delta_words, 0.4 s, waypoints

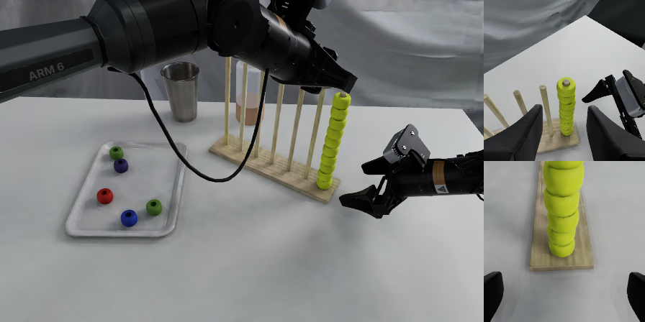R 224 465 460, -67 58 46, 58 2 82, 98. L 109 235 448, 60 56 57, 69 0 -72, 36. Camera 513, 1 67 74, 100 -2 0

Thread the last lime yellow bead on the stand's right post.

R right 3 up 9 near 4 cw 1 tipleft 1 open 1 L open 1
